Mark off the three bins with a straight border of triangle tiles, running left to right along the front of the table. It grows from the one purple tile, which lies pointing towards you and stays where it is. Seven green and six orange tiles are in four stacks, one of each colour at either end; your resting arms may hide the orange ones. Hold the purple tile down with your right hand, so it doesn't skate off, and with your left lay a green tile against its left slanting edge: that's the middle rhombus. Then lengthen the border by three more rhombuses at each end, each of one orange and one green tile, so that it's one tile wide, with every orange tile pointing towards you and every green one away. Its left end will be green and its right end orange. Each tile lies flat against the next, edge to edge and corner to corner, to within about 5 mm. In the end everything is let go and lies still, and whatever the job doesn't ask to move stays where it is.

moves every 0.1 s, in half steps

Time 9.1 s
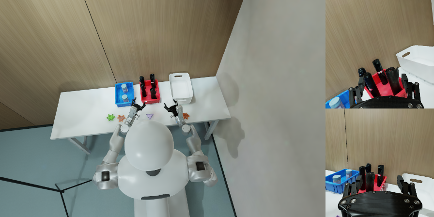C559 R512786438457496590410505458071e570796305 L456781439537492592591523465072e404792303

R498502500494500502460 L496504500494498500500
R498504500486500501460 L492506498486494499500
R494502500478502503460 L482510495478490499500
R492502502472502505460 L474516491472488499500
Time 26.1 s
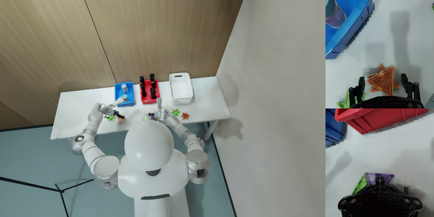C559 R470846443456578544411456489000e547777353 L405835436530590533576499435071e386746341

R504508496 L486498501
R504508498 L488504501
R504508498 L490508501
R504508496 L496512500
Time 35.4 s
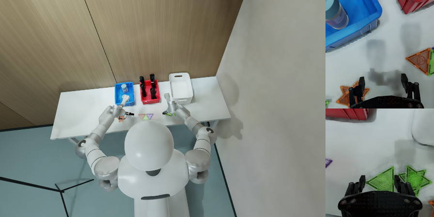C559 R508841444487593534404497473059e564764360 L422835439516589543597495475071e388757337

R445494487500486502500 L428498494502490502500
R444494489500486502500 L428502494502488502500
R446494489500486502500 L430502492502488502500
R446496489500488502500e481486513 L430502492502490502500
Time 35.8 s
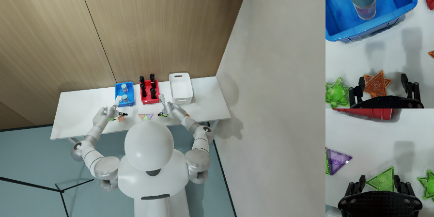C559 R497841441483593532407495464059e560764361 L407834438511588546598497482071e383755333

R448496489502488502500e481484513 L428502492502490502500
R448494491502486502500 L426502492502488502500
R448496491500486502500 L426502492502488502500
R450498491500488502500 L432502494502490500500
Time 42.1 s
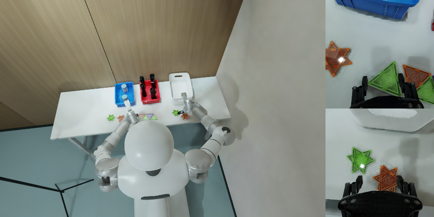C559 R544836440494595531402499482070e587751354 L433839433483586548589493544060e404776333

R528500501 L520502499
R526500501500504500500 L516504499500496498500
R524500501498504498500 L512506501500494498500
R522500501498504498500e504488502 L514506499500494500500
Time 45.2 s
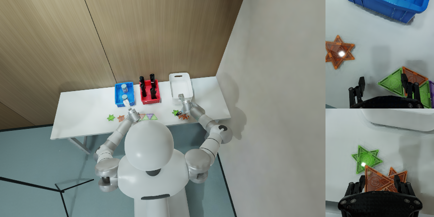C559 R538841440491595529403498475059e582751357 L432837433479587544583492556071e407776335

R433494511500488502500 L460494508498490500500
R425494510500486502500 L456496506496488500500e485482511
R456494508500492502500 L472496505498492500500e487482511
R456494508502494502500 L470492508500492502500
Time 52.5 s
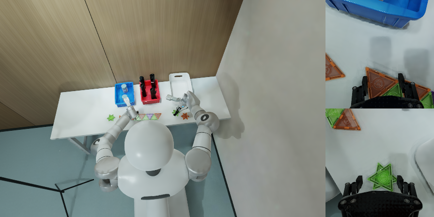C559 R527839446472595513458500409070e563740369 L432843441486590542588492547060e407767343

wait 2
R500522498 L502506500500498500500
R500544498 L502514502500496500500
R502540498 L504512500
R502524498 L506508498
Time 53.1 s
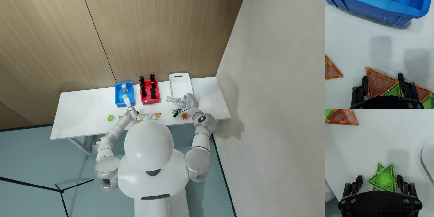C559 R527845446472595513459501409070e560744369 L432845441485590542587492549060e408767343

R502510500500500500484 L504504500500500498514
R500504498498498500484 L502502500500500498512
R500500500500500500489 L498500500500500500509
hold
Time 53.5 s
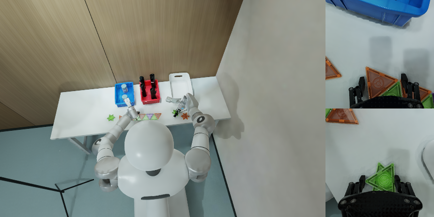C559 R527846446472595513459501409059e559745369 L433845441485590542587491549071e408768343

hold
hold
R502500500500500500506
R502492500 L500492500
R502486500 L500484500
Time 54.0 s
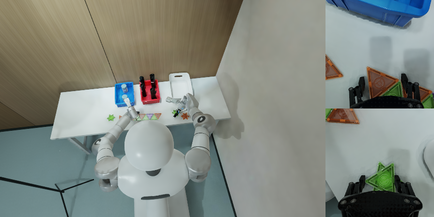C559 R527846446472595513459500409059e560744369 L432845440485590542587492549071e407767343

R494476502500508500500 L490468499498504500500
R484468499500514502500 L478454501498510500500
R466472494500520504500 L452458501498514502500
R456480492498526502500 L434472499496518502500
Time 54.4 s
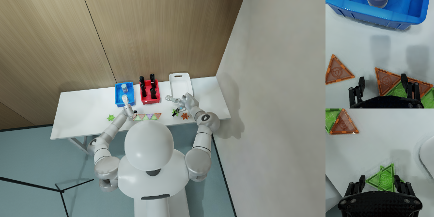C559 R524842445474595515447499415059e564740369 L426838440488591540591493541071e401764342

R456486490498520502500 L438482499496516502500
R456490490500518504500 L438488499496514502500
R456494490500522504500 L434492497496516502500
R451498483498522504500 L420494496494514504500
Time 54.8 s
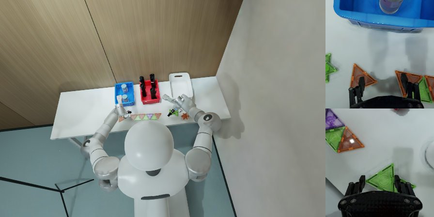C559 R515840443475595519434497425059e565740368 L413837438493592538595495530071e394760340

R469500488498512502500 L450496499496506502500
R469500488498512502500 L452494499498508502500
R458500490500520502500 L440498497496516502500
R445502481498520502500e494532494 L416496496496514504500
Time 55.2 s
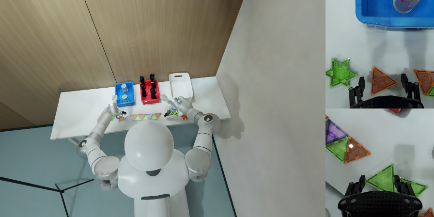C559 R509840441477595521425496434059e565743368 L402837438495593536598497521071e390757339

R465502486498510502500e494524496 L450496499498506502500
R463504486498510504500 L456496498498508502500
R466504490500516502500 L456498498496514502500
R459504486498514502500 L444496497496510504500
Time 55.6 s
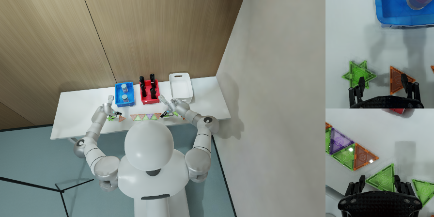C559 R502841438478595522418495443059e563747367 L392837437497594533599498513071e387753339

R469504488498512502500 L456494500498508502500
R474502493500508502500 L468496500
R480504495500508502500 L472496501498504502500
R480504495500508502500 L478498499496508502500
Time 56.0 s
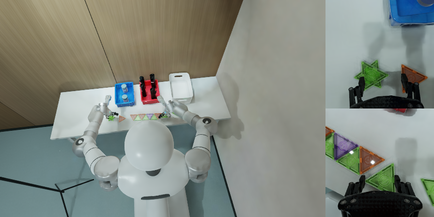C559 R498841437479595523414493449059e562750367 L386837436498595532600499508071e387750340

R484504495500508502500 L482496501498506502500
R484504495500508500500 L486498501498504502500
R486508497e488498503 L490504501e503484510
R486512497e488496503 L494508504e504488508
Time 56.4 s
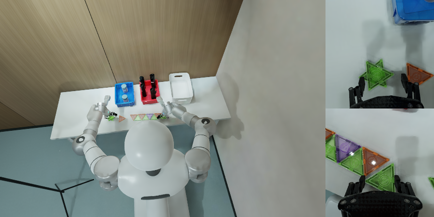C559 R496843436479595524412493453059e560751367 L384838436499595530600500506071e387748341

R498510502 L494508504
R496504502 L498504502
hold
hold
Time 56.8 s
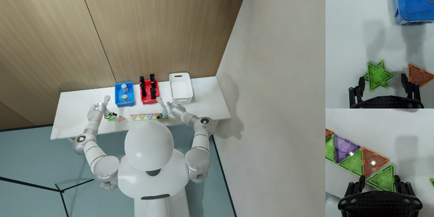C559 R495844436479595524412493453059e559751367 L383838436498595530600500506071e388748342

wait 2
R498508500500498500500 L500522500
R496514500500496500500 L498544500
R496512498 L500540496
R496508500 L500522498
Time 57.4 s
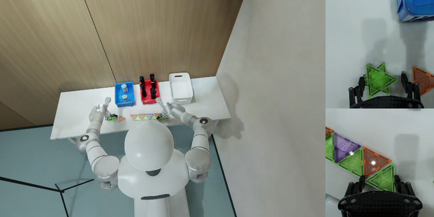C559 R495846436479595524413493451059e558752367 L383845436498595531600500506071e391751343

R498504500500500500514 L500508500500502500484
R498502500500500500512 L500502500500502500484
R498500500500500500509 L500500500500500500490
hold
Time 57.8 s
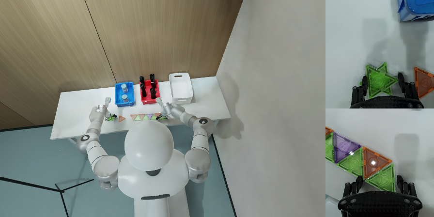C559 R494846436479595523413493451070e557752367 L382845436498595531600500505059e392751344

hold
hold
L502502500500500498506
R500492500 L502494500
R500484500 L502486500
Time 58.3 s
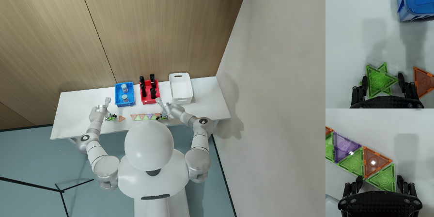C559 R494846436479595523413493451071e558751367 L383845436499595530600500505059e391751343

R510466503500504500500 L510476499500504500500
R524452505500508500500 L514466503502510498500
R546458508502514500500 L532470502502516496500
R564468509502518498500 L542478498500520498500
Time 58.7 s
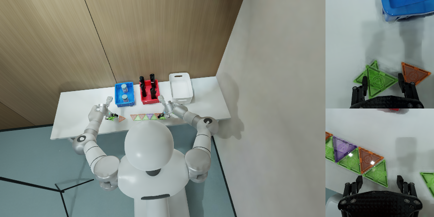C559 R501839436482595525410494458071e564749366 L389840435503595530600498496059e388748342

R550482507500512498500 L534488498500516500500
R548488507502512498500 L532490500500514500500
R562492507502514498500 L542494498500516498500
R562496507500514498500 L542494500502514498500
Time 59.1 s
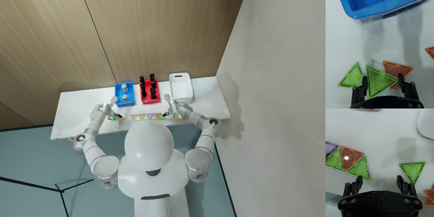C559 R512837438486595527406496467071e572748364 L397840434508595529599496485059e387747342

R562500505500514498500 L544494500502516498500
R566498503502516498500 L548496499500518498500e504484508
R564498503500514498500 L544494500500516500500e505484510
R560500503500514500500 L546494500502516500500
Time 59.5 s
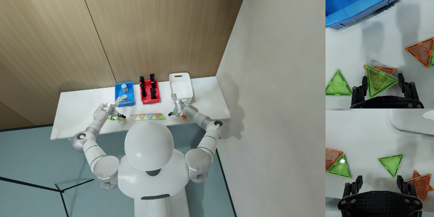C559 R524837439490595529403497476071e578747361 L407840433512595528596495474059e388746343

R566500505500516498500 L550496499502518498500
R564500503500514498500 L544498498500516498500
R554498505502512500500 L540498502500514498500
R550498503500512498500 L536498502500514498500
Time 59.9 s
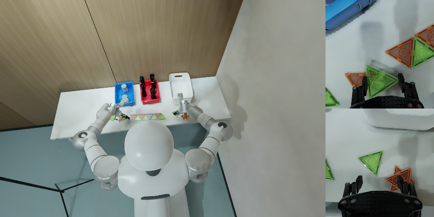C559 R536837440495595530401499486071e583747359 L417840432517595525593493463059e390745344

R544498502500510498500 L530500502502512500500
R534498504500508500500e515508487 L522498503502508500500
R526500501500506500500e511510489 L516498503500506500500
R522502499500508500500 L514500503502508500500
